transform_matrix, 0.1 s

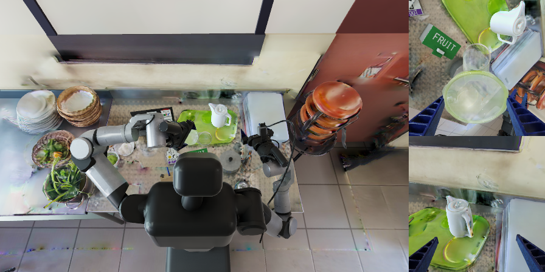R 438 -300 270, 92 29 -26, 30 -95 0, 103. L 337 12 361, 38 -37 -85, 70 -49 53, 79. Camera -162 -31 1309, 47 -2 -88, -1 -100 2
right matrix: 0.251 0.304 0.919 0.438 0.077 -0.953 0.294 -0.300 0.965 -0.003 -0.262 0.270; gripper: 0.103
left matrix: 0.609 0.695 0.381 0.337 0.790 -0.489 -0.370 0.012 -0.071 0.526 -0.847 0.361; gripper: 0.079

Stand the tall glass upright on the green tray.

right matrix: 0.275 0.310 0.910 0.439 0.052 -0.950 0.308 -0.295 0.960 -0.037 -0.277 0.273
left matrix: 0.646 0.609 0.460 0.351 0.758 -0.441 -0.480 0.017 -0.090 0.659 -0.747 0.366; gripper: 0.060
